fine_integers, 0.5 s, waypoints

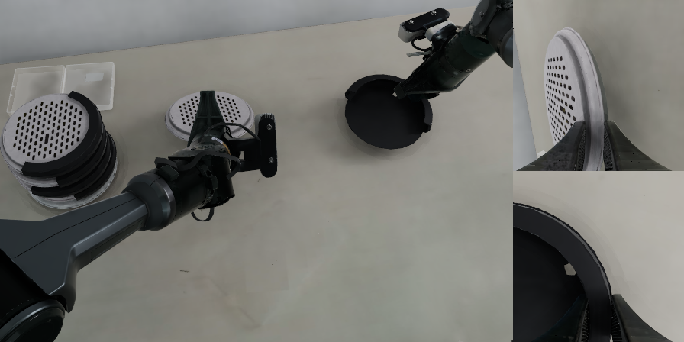R 499 -395 58, 28 13 -95, 31 -95 -3, 17. L 435 -30 88, 70 -7 -71, -71 9 -70, 15. Camera 7 -28 709, 50 -8 -86, -16 -99 0
49941,-39510,5764,-29889,-4745,-4571,1742,43472,-2956,8810,-16719,18751,-7554,1478

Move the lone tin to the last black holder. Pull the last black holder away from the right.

46652,-24133,4729,-29957,-4546,-4623,0,33505,8241,9546,-10482,23975,-10080,0
